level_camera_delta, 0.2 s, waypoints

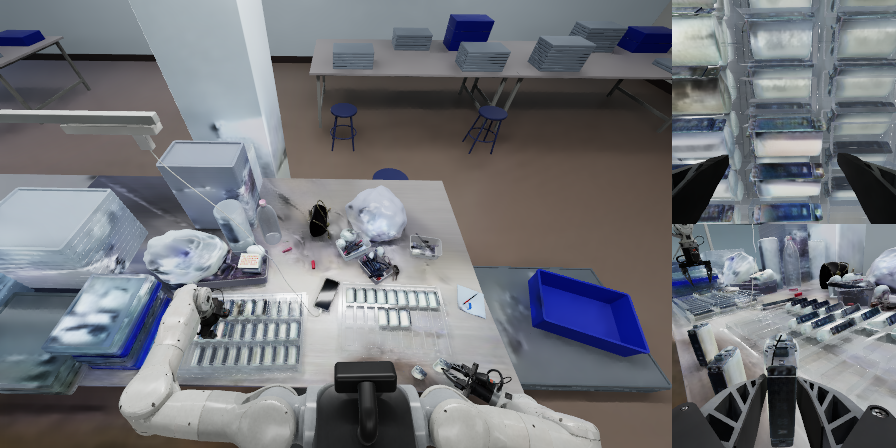R 425 1129 229, -80 21 56, 59 14 79, 21. L -475 1080 377, 0 100 0, 0 0 -100, 80. Camera 1202, 0 76 64, 100 0 0

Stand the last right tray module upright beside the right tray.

R501508489511502499484 L500500500
